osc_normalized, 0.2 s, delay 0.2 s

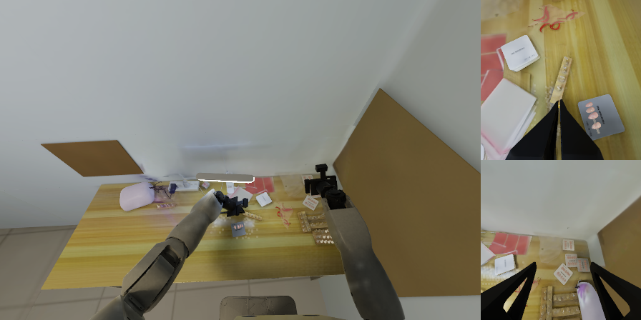R 609 -288 276, 82 -8 -57, 2 -99 16, 89. L 553 76 52, -3 -62 -79, -100 8 -2, 3. Base. Camera 161 61 978, 64 2 -77, -1 -100 -4

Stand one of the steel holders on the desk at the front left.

[0.000, 0.000, 0.000, 0.000, 0.000, 0.000, -0.98, -0.094, 0.163, -0.024, 0.015, 0.012, 0.008, 1.00, 0.000, 0.000, 0.000]
